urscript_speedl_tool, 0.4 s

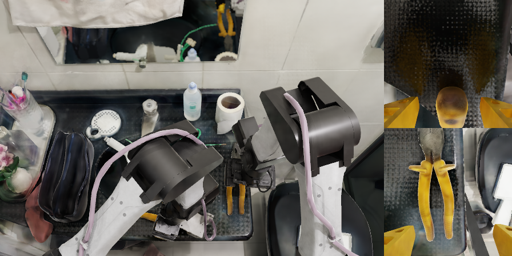R 148 940 318, 0 100 9, 100 1 -6, 71. L -71 1011 231, -26 96 7, -26 0 -96, 53. Camera 1027, 0 89 45, 100 0 0

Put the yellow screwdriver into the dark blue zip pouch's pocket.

speedl(in_tool([0.005, 0.049, -0.097, 0.02, 0.12, -0.05]), a=5) # right
rq_move(61) # right
speedl(in_tool([-0.001, -0.001, -0.001, 0.01, 0.01, 0.01]), a=5) # left
rq_move(139) # left
